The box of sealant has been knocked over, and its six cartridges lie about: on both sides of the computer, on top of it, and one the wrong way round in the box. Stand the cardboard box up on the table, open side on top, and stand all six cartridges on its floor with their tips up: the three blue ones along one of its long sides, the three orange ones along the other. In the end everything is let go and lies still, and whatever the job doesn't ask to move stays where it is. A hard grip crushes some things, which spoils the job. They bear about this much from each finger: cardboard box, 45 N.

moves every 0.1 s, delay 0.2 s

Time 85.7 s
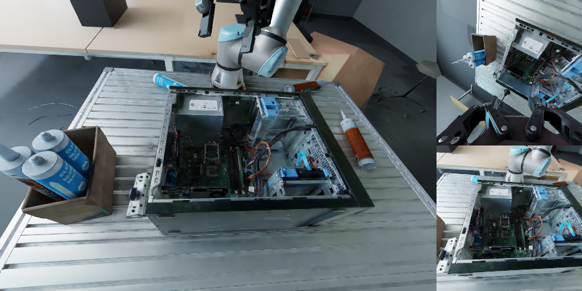C553 R511531322491581443581540543077

R525489526502492506500
R512494513501496503500
R506496506
R502498502
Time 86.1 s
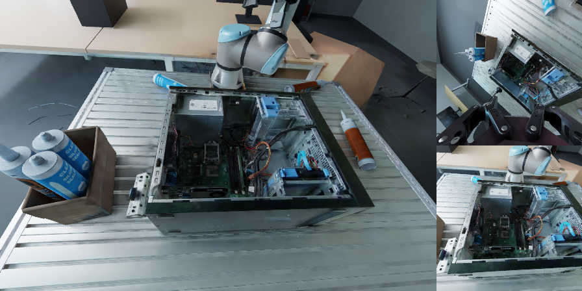C553 R521527332490582444573544553077

R501498501
hold
hold
hold
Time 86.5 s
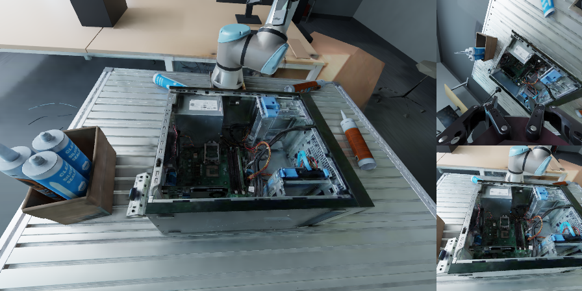C553 R522526333490582444572544553077

hold
R501501498501499501500
R505505495502496502500
R511511489503491505500
R520518482505484508500
R530525474506478512500
R543534468508471516500
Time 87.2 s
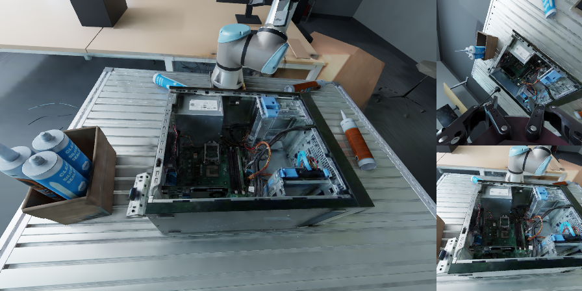C553 R524527331491583445568545557077

R557542464509466520500
R572551462510460524500
R587558464510455527500
R603565468509451530500
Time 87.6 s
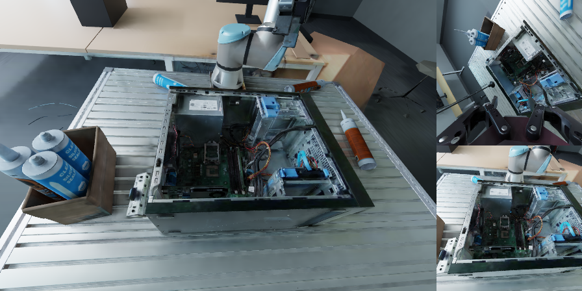C553 R534536324492586449545549575077

R583552478507461523500
R594557485506459525500
R605562494505457527500
R622572504504451530500
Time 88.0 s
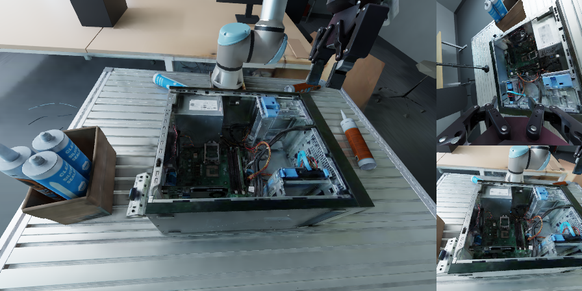C553 R556549316491587452504548588077

R600558507502461525500
R609563519501458526500
R613567532500456528500
R590554529500465522500
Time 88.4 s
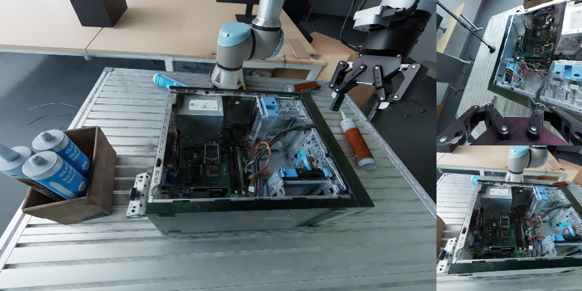C553 R582564316489587451462542583077

R597560542499462524500
R599563554498460525500
R579550545498468520500
R582554556496466522500
